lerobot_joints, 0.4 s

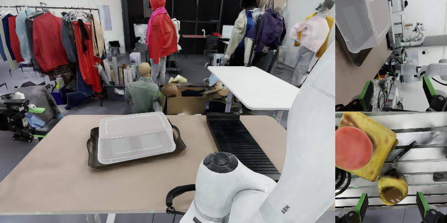R joints 67 0 -8 -166 -4 167 -114, 169 -115 51, 0 0 -100, 1 100 0, 88. L joints -2 1 38 -135 -62 76 55, 413 397 334, 8 -99 -15, 1 -14 99, 88. Camera -128 7 662, 89 -3 -46, -2 -100 2
{"right_j1.pos": 67.3, "right_j2.pos": 0.0, "right_j3.pos": -7.8, "right_j4.pos": -166.4, "right_j5.pos": -3.9, "right_j6.pos": 166.9, "right_j7.pos": -114.1, "right_grip.pos": 100, "left_j1.pos": -2.5, "left_j2.pos": 1.0, "left_j3.pos": 37.5, "left_j4.pos": -135.3, "left_j5.pos": -61.7, "left_j6.pos": 76.1, "left_j7.pos": 54.7, "left_grip.pos": 100}

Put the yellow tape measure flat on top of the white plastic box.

{"right_j1.pos": 66.8, "right_j2.pos": 6.7, "right_j3.pos": -6.5, "right_j4.pos": -165.3, "right_j5.pos": -0.2, "right_j6.pos": 172.9, "right_j7.pos": -117.2, "right_grip.pos": 54, "left_j1.pos": -2.5, "left_j2.pos": 1.0, "left_j3.pos": 37.5, "left_j4.pos": -135.3, "left_j5.pos": -61.7, "left_j6.pos": 76.1, "left_j7.pos": 54.7, "left_grip.pos": 100}
